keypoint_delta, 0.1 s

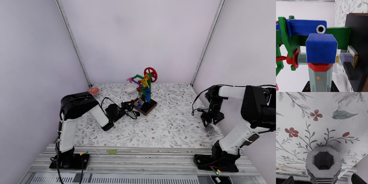R 476 602 379, 8 96 -25, 96 0 28, 75. L -45 540 526, 68 0 73, 2 100 -2, 24. Camera 666, -1 64 77, 100 2 0

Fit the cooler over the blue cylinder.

R502518496496501499504501505 L500500500500476500500524500
